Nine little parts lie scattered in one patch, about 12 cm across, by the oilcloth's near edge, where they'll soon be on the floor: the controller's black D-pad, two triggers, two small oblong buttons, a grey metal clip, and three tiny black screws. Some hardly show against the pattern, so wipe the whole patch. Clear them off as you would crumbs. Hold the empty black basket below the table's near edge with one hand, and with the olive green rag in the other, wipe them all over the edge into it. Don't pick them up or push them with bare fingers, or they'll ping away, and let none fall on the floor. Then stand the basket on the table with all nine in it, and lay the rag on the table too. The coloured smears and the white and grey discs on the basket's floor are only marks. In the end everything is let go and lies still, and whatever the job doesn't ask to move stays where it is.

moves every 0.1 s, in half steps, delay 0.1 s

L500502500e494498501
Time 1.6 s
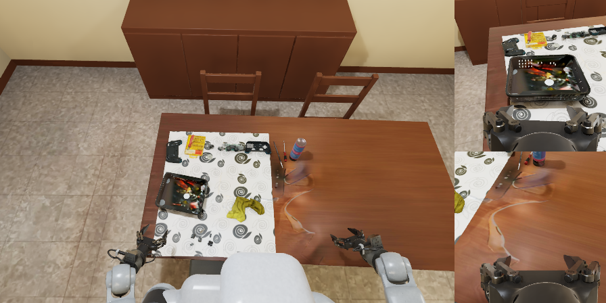C563 R620798301484584552595500530090e621705173 L417799308521560577596501473089e414751164

L497506505498502498500e479492505
L493512507495504497500e454484515
L488518512493506497500e434474522
L482524515491506495500e418464530
L479528519489506496500e405456542
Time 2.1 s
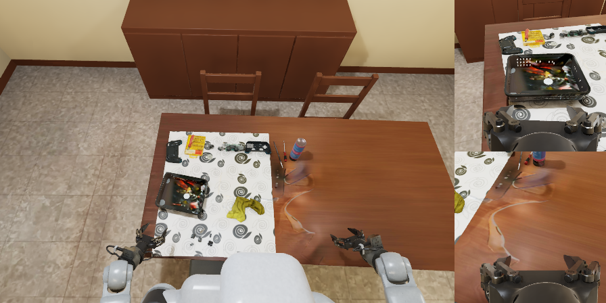C563 R620798301484584552595500530090e621705173 L416801310525562575595497470089e403748169

L473534524487506496500e397448557
L470534531485506494500e391440573
L463536538483504496500e394434588
L462536546482502499500e400430604
L463536552480500499500e410428616
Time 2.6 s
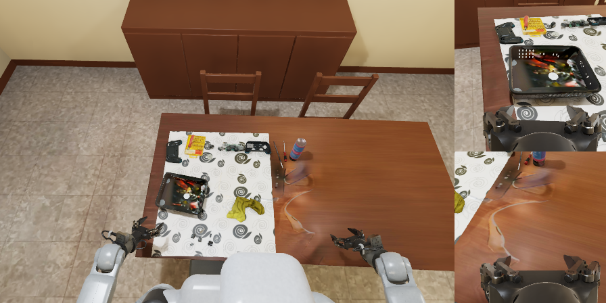C563 R620798301484584552595500530090e621705173 L410807319532568566594488467089e378733186

L464534560480498501500e422426629
L465532566482496505500e437428635
L472530571483496507500e454432638
L478528572483496507500e470438640
L484524573485496506500e484444636
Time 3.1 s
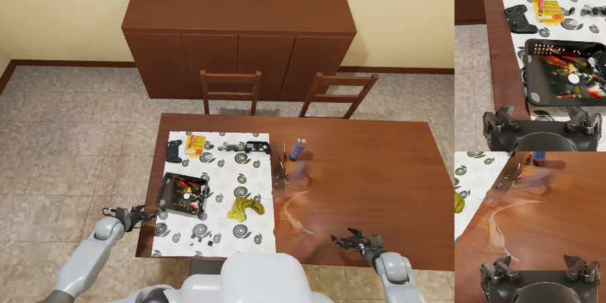C563 R620798301484584552595500530090e621705173 L404814336530578555595484472089e361716219

L490524570487494508500e496452626
L498518569491494507500e507462614
L505514560493496507500e512468597
L501510550495496507500e514476579
L506508538497498505500e512484557
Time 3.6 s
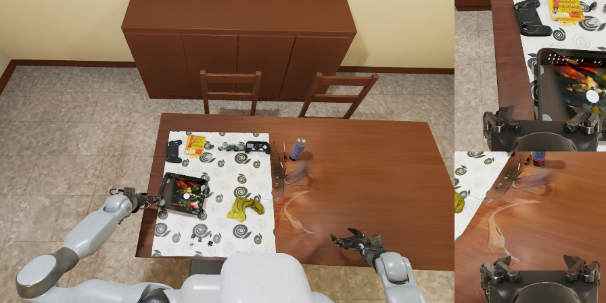C563 R620798301484584552595500530090e621705173 L404818353523585548596487477089e360705248

L501506520e509492533
L499504506e504496514
L498504500
hold
hold
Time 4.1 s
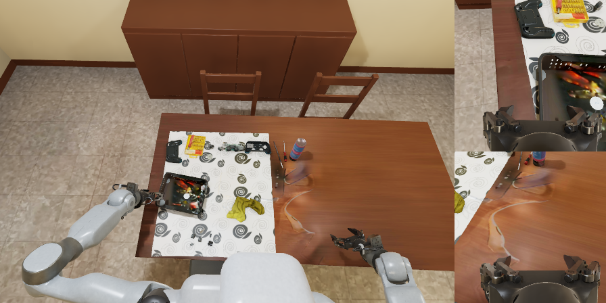C563 R620798301484584552595500530090e621705174 L405820356522586547597488478089e362703255

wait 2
R496502503e503500504
R488506512500496502500e512502514
R471514524499490506500e525506533
R459520538497486510500e538510551
R445524551498482512500e547512570
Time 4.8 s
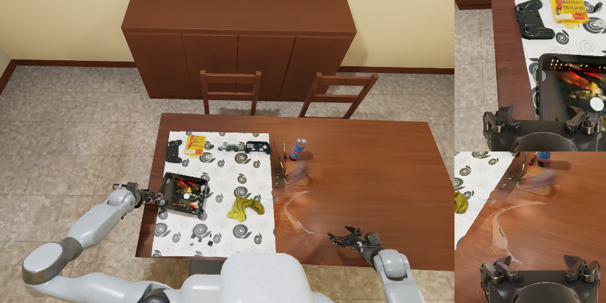C563 R617800304480584551594502533090e624706178 L404819357522585547597488478089e362703255

R432528560498478514500e551512586
R418534564496476515500e554512603
R409536568494472513500e552512620
R397538570494468513500e548510636
R391536571494468513500e538508650
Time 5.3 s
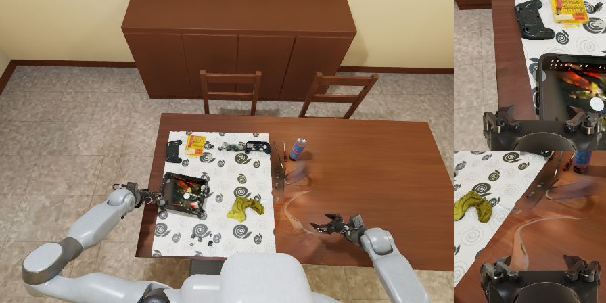C563 R598807319461582542585515550090e635708201 L404819357522585547597488478089e362703255

R386538565492466511500e527504660
R382538562491464507500e513502670
R379540556491464505500e497500674
R376536550491462505500e481494675
R384530551492462499500e463486675
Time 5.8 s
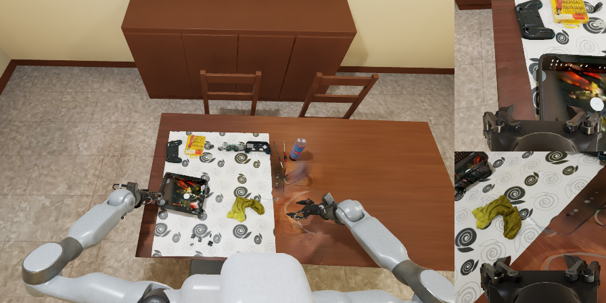C563 R570817333444580523566526570090e639709239 L404819357522585547597488478089e362703255

R386526553495464497500e448484669
R387526543495464495500e434480659
R395524540495466493500e420478647
R398518537499466492500e413476634
R406516534501468492500e408476619
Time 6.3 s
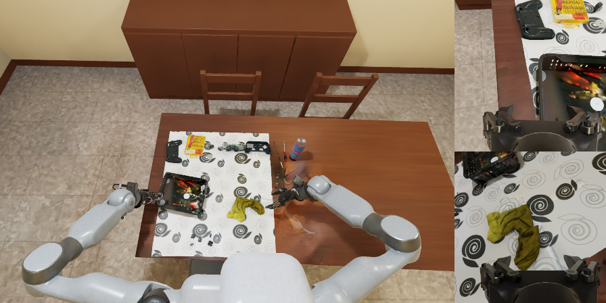C563 R544823344443582502544528585090e625705277 L404819357522585547597488478089e362703255

R413514529501470490500e406476603
R421510528501474490500e408478586
R429506525503476492500e413478571
R440504521503480493500e423480556
R452502515503484493500e437484542
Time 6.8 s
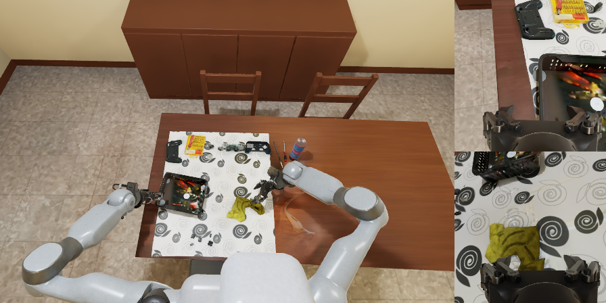C563 R525826351449586491526525593090e605700298 L404819357522585547597488478089e362703255

R465502511503488493500e452488529
R479500507502492498500e470492517
R490500503e487496508
hold
hold
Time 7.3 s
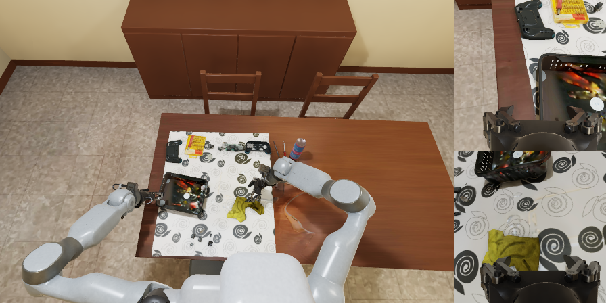C563 R519826353452587489520523595090e596698304 L404819357522585547597488478089e362703255

hold
hold
R500512500500500500460 L501508504498498500460
R502522498500500500460 L503518510498498500460
R501532494500500498460 L505524509500500500462
R501532494500500498464 L503524508500500500481
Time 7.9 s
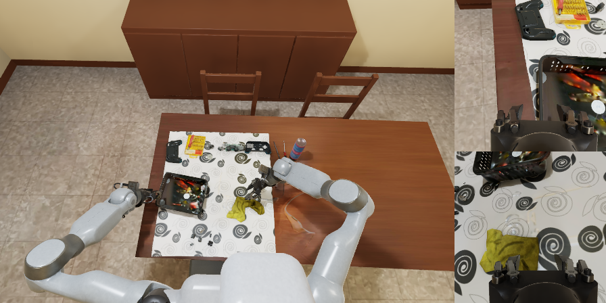C563 R519828353452587489520523595055e595699305 L405821359521585547597488479054e363703258

R501526496500500500475 L505526507498500500492
R502522498500500500487 L507528509
R502518500 L507528509
R502514498 L505522507
R502510498 L505520507
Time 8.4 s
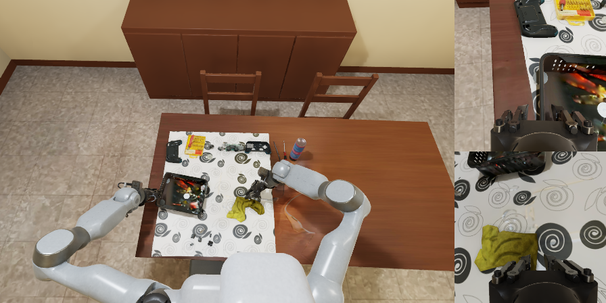C563 R519833352452587489520523595025e594702305 L406827361521586547597488479041e366703266

R502508500 L506524511
R500508500 L508526511
R500506500 L505520507
R500504498500500500475 L502510502500500500460
R502502500500500500475 L502504500500500500460
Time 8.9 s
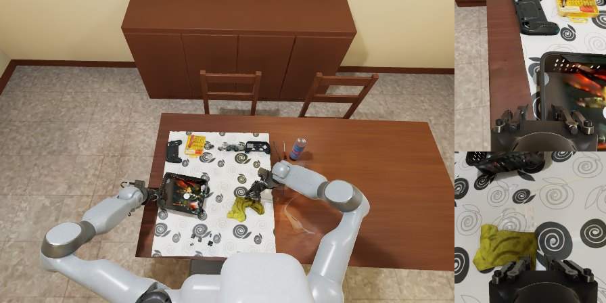C563 R519834352452587489520523595020e594703306 L407832364521586547597488479035e368705271

R502502498500500500485 L502502500500500498472
R502502498500500500491 L502502498500500498492
R502502498500500500491 L502502498500500500495
R502502500500500500491 L502502498500500500495
L502502498500502500495
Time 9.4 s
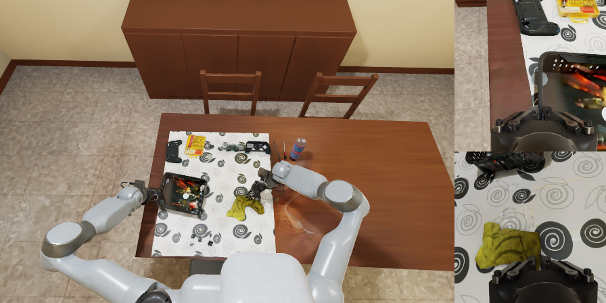C563 R519835352452587489520523595010e594703306 L407832364521586547597488479006e368705271

L501492494
L501484492
L501478494
L502478498
L500480498
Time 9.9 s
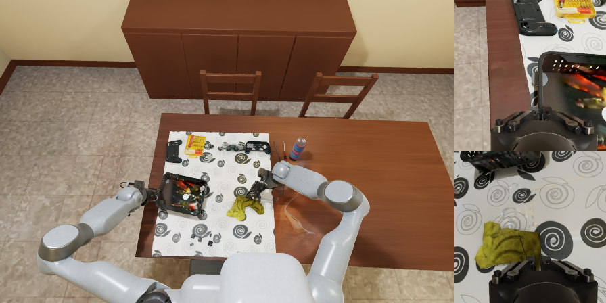C563 R519835352452587489520523595010e594703306 L408830362521586547597488478006e367704268

L500482498
L500486498
L500488498
L498488498
L498486500
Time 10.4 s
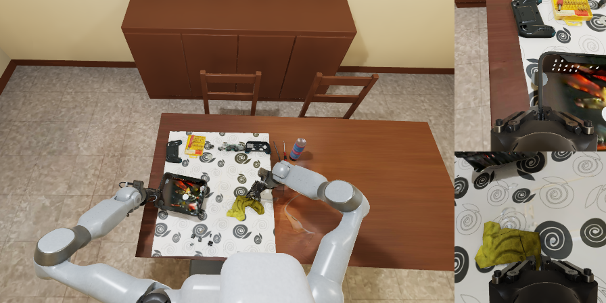C563 R519835352452587489520523595010e594703306 L408827361521586547597488478006e366703266

L500488500
L500488500
L500488498
L498488500
L500490500e500488500
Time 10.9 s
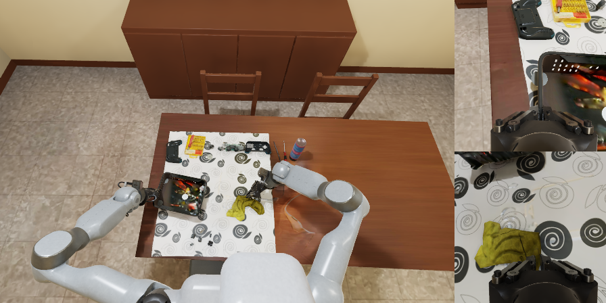C563 R519835352452587489520523595010e594703306 L408824361521586547597488478006e365703264

L500490500e500488500
L502488500
L502488500
L498490498
L498490498
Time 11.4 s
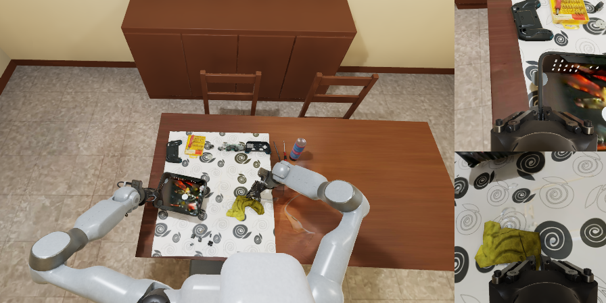C563 R519835352452587489520523595010e594703306 L408822360521586547597488478006e365701263

L500490500
L500492502
L500496502
L498496502
hold
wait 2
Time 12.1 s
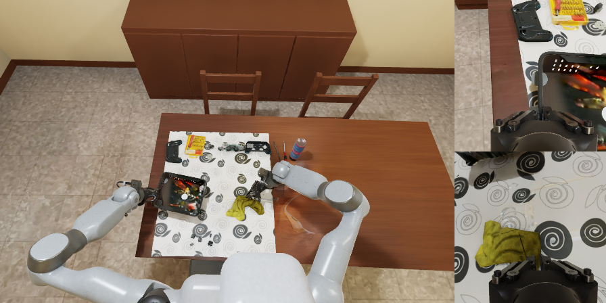C563 R519835352452587489520523595010e594703306 L407821360521586547597488478006e364701261

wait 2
L499502494e497502494
L495506481500500498495e493508481
L492510461497500494495e486514462
L491516441497500492495e481520442
L491520425499500492495e480526422
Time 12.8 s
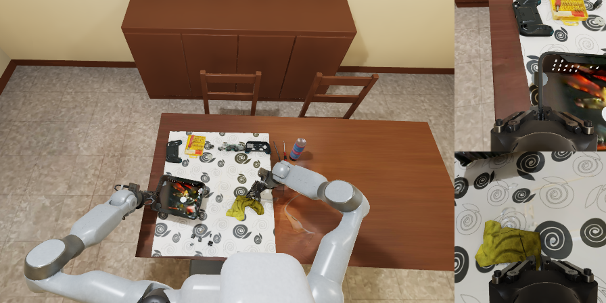C563 R519835352452587489520523595010e594703306 L406822355523586547597486478006e362703255

L493520408499500490495e482530404
L493518396498498488495e485534387
L496514387498498488495e495534371
L499510381501498490495e506532362
L506504378503498490495e519530354
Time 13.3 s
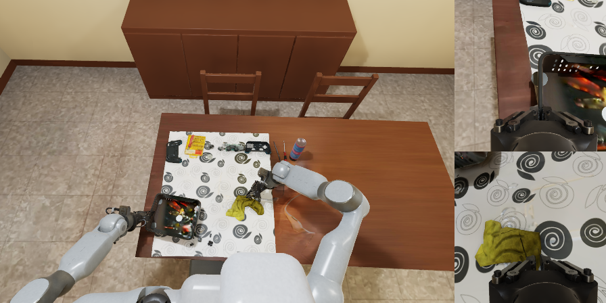C563 R519835352452587489520523595010e594703306 L402827329529584546596479479006e360711227

L510498375503498490495e534526347
L510494377501496494495e550522347
L513488381503494495495e565516349
L517482384504494497495e582508353
L516480389502494500495e593502363
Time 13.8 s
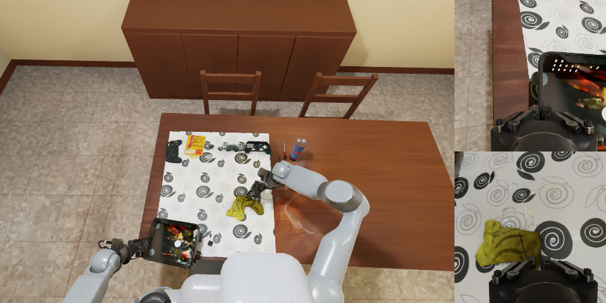C563 R519835352452587489520523595010e594703306 L403826298531582549595475482006e372717189

L515476399503494504495e603498376
L515476407501492506495e611492389
L516476413499492506495e613488405
L513476421499492508495e614486421
L510476430499492508495e608482436
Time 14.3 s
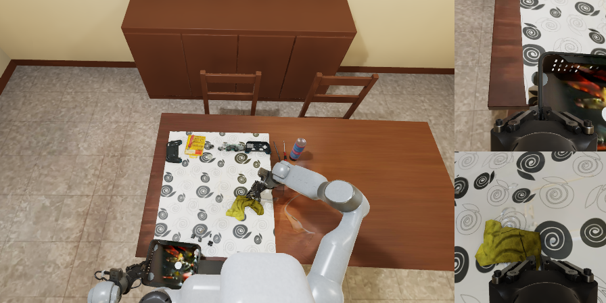C563 R519835352452587489520523595010e594703306 L405822273523583551597480488006e398716160

L509478440497492508495e598482449
L507480450497494508495e586486463
L506482461497496507495e571488473
L504488471497496505495e550490483
L504492483e529492492
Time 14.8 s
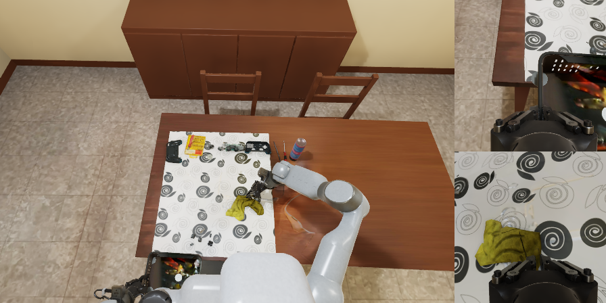C563 R519835352452587489520523595010e594703306 L407817259514585550599487494006e420713149

L503496492e512496496
L499498496
hold
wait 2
R490500499 L509506493
R480500499502500500491 L518512487
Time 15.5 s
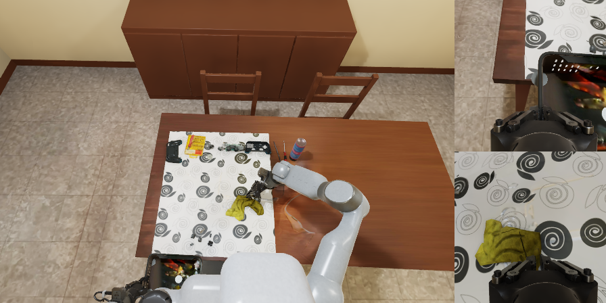C563 R519835352452587489520523595010e594703306 L407817258513586550599488494006e424712148

R469500496504500499491 L524514484e482458503
R467498493 L524514486e471450506
R473498494502498500491 L524514484
R473498498 L524512486
R471498498504500499491 L522514487e484476504
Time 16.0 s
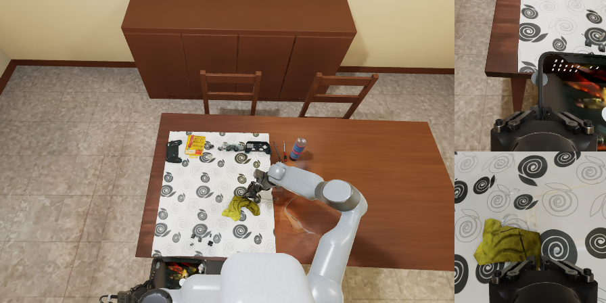C563 R514835352453588491520521596010e592703306 L412820255513586550599488494006e421706148

R469498496 L524518486e481474507
R469496494502498500491 L526518484
R473498498 L520514487
R473498496504500499491 L515520490
R471498496 L511526492e483502507
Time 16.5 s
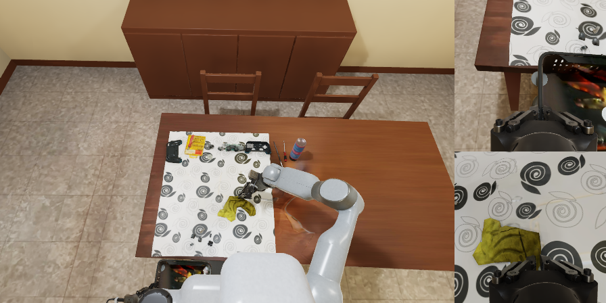C563 R508835352453588494520518596010e590703308 L417824252514586550599488494006e420703149

R469496492502498500491 L511528494e479506507
R467498497 L515528492
R473498496502500500491 L511524492
R473498496504500499491 L506524499
R473498496 L502528502
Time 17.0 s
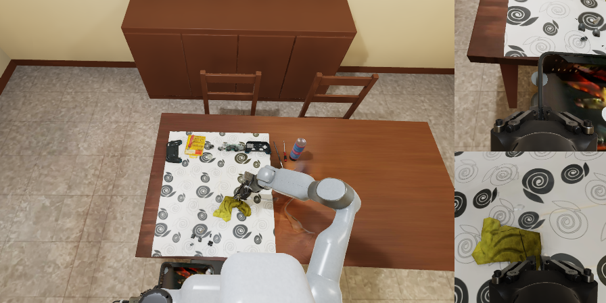C563 R502835351454589496521515597010e587703309 L419830250513586550599488495006e417705150

R469498494502498500491 L502530502e477520507
R469498496 L502530500e477518509
R473500494502500500491 L504526499
R473500496504500499491 L502526500
R473500494 L502528502
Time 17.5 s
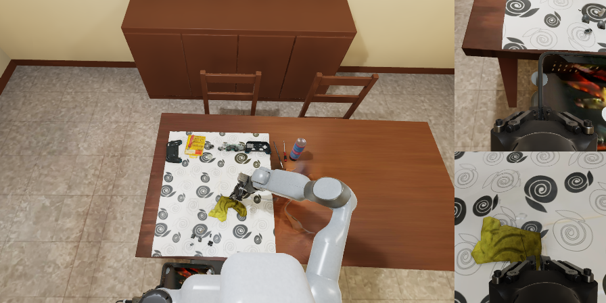C563 R496835351455589498521512597010e585703310 L420837250513586550599488495006e414710151

R469498494502498500491 L502532502
R469498494 L502532502
R473498494502500500491 L502526500
R473500494504500499491 L502526500
R471500494 L502528502
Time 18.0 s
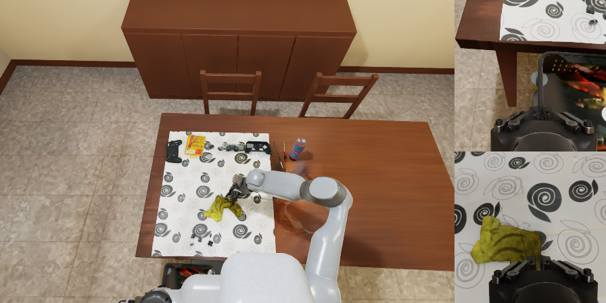C563 R491835351455589500521510597010e582704311 L420843250513586550599488495006e413716152

R469498492502498500491 L502530502
R469498494 L502532502
R473498496502498500491 L502526500
R473500496504500499491 L501526504
R471500496 L501528506
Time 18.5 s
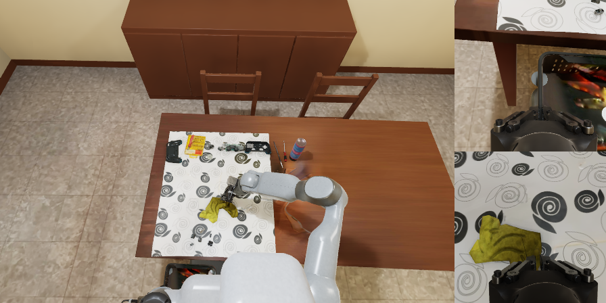C563 R485835350456590503521507598010e578704312 L421850250514586550599487495006e413721153

R468498490502498500491 L501530508
R467498495 L503530508
R475498496502500500491 L501522508
R477500495502500500491 L502512514
R477500495502498498491 L501504522
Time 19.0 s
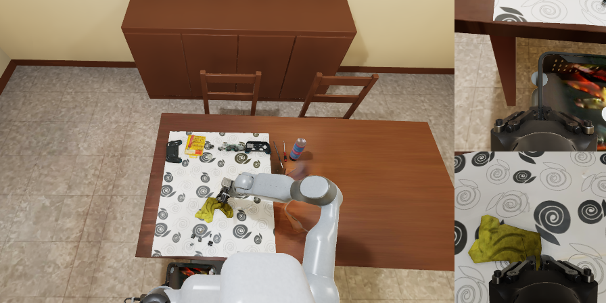C563 R479834350456590505521505598009e575705313 L421856252513586550599487495006e412727154

R475500494 L502502526
R475498498504500499491e490510503 L502500526
R479498497e494510501 L503502522
R479498493 L503500522
R485500496 L502500516
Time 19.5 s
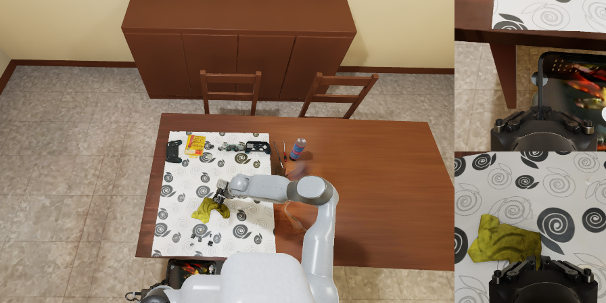C563 R474834349457590506520503598009e572707314 L421857257513586550599488495006e411731156

R486500498 L502500516
R486500500502500500491 L502500514
R486498500 L502500516
R487498496 L502500514
R487498496 L502498514
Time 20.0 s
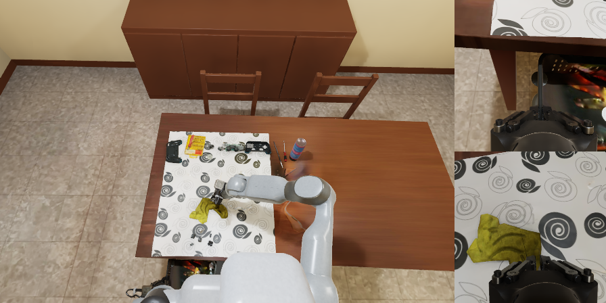C563 R472834349457590507520502598009e571707314 L421857260513586550599488495006e410734157

R488500498 L504498512e483502509
R490500497502500500492 L502500512e483502509
R490500499 L504500512
R489498496 L502500512
R489498496 L501500510
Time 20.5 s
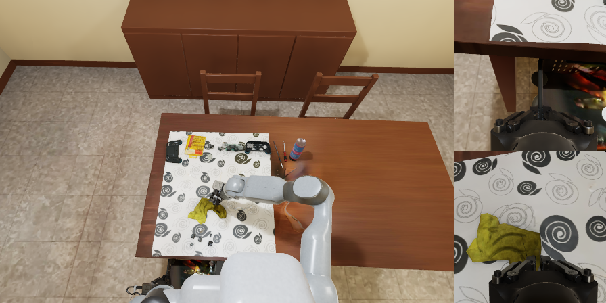C563 R470834349458590508520501598009e570708314 L421857262513586550599488495006e408735159

R490498499 L501500510
R490500497502500500491 L501500510
R490500499 L504500512e483502511
R489500496 L504500512e481500511
R487498496 L504498512
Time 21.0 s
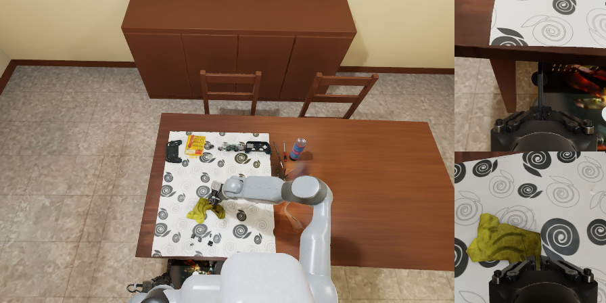C563 R468834349458590509521500598009e568708315 L421857264513586549599488495006e407736160

R492498497 L503498508
R494498499 L501500504
hold
hold
hold
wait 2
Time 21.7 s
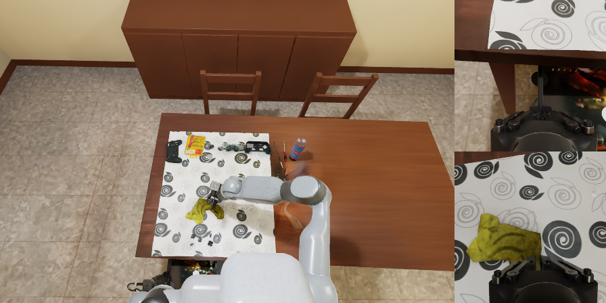C563 R467834348458590509520500598009e568708315 L422857265514586550599488494006e406736160

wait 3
R500500488502494500492
R499500476502488500492
R499500468500484500492
R500500474500486498492
R500500474500492498492
